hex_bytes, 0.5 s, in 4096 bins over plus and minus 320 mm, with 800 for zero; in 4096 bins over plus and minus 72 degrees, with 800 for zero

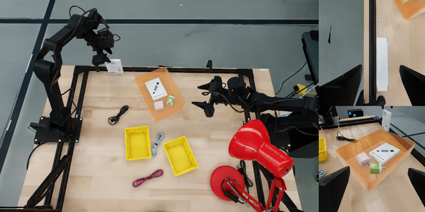R 173 870 472, -86 40 33, 35 0 94, 79. L -255 884 701, 38 92 -1, -3 0 -100, 50. Camera 1023, 0 90 43, 100 0 0

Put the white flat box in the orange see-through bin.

8008008008008008000157DC81A8CA80A8028058C0
